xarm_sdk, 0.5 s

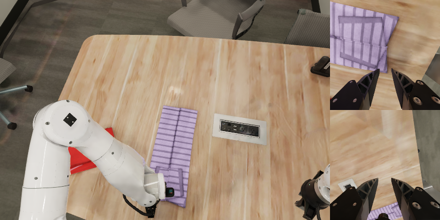R 293 -439 236, 0 0 -100, -94 34 0, 33. L 213 30 56, 0 0 -100, -96 -27 0, 28. Camera 90 -53 1054, 45 10 -89, 21 -98 0
right.set_servo_cartesian([293.5, -439.4, 236.0, 179.9, 0.1, -109.9])
right.set_gripper_position(341)
left.set_servo_cartesian([212.7, 30.4, 56.2, 179.8, 0.1, -74.5])
left.set_gripper_position(294)

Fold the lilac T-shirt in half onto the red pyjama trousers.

right.set_servo_cartesian([293.7, -439.6, 236.2, 179.9, 0.1, -109.9])
right.set_gripper_position(352)
left.set_servo_cartesian([212.4, 32.4, 33.7, 180.0, -0.2, -75.2])
left.set_gripper_position(310)
